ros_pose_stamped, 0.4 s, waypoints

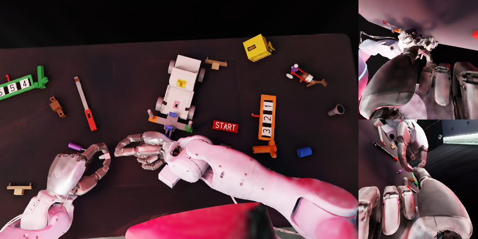R 347 178 87, -17 98 3, -35 -9 93, 30, tips -52 -69 199, -48 -107 199, -28 -75 101, -8 -76 93, 11 -84 84. L 341 211 88, 36 -70 -62, 92 15 36, 14, tips -45 84 192, -44 106 191, -28 79 97, -7 80 91, 12 87 82. Camera 240 24 946, 20 -2 -98, -11 -99 0
right_pose: {position: {x: 0.3471, y: 0.1777, z: 0.0871}, orientation: {x: -0.186, y: 0.669, z: 0.715, w: 0.072}}
right_gripper: {position: 0.0299}
right_thumb: {thumb_x: -0.0520, thumb_y: -0.0690, thumb_z: 0.1992}
right_index: {index_x: -0.0479, index_y: -0.1070, index_z: 0.1993}
right_middle: {middle_x: -0.0282, middle_y: -0.0746, middle_z: 0.1009}
right_ring: {ring_x: -0.0083, ring_y: -0.0757, ring_z: 0.0926}
right_little: {little_x: 0.0113, little_y: -0.0839, little_z: 0.0837}
left_pose: {position: {x: 0.3407, y: 0.2110, z: 0.0876}, orientation: {x: 0.639, y: 0.633, z: -0.132, w: 0.417}}
left_gripper: {position: 0.0141}
left_thumb: {thumb_x: -0.0446, thumb_y: 0.0838, thumb_z: 0.1922}
left_index: {index_x: -0.0438, index_y: 0.1060, index_z: 0.1913}
left_middle: {middle_x: -0.0277, middle_y: 0.0788, middle_z: 0.0965}
left_ring: {ring_x: -0.0069, ring_y: 0.0802, ring_z: 0.0907}
left_little: {little_x: 0.0124, little_y: 0.0867, little_z: 0.0822}

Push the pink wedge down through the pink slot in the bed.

right_pose: {position: {x: 0.3422, y: 0.2042, z: 0.0872}, orientation: {x: -0.186, y: 0.670, z: 0.715, w: 0.072}}
right_gripper: {position: 0.0321}
right_index: {index_x: -0.0478, index_y: -0.1067, index_z: 0.1992}
left_gripper: {position: 0.0000}
left_middle: {middle_x: -0.0278, middle_y: 0.0789, middle_z: 0.0964}
left_ring: {ring_x: -0.0069, ring_y: 0.0801, ring_z: 0.0908}
